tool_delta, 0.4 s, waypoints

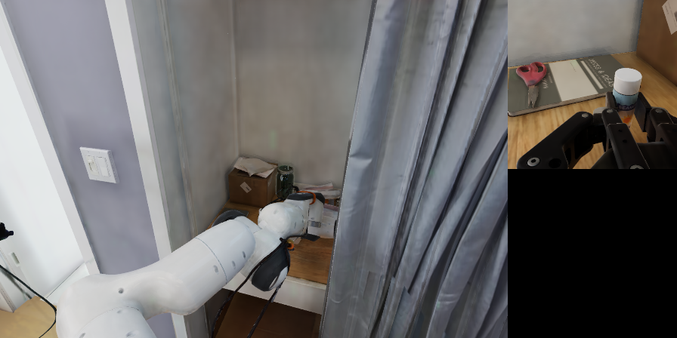R 32 722 988, -80 24 55, 57 0 82, 22. Camera 782, 0 44 90, 100 1 0

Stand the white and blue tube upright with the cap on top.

R497499504500499500479
